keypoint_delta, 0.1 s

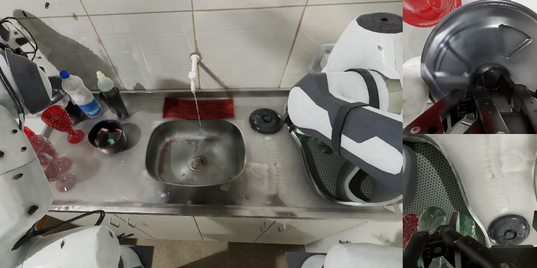R 263 533 340, 3 100 8, -96 0 29, 88. L -682 583 642, 3 100 -1, -99 3 13, 26. Camera 914, -5 83 55, 100 7 0

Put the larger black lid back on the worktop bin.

R500500500504500499496500501 L498505501530500497478500504
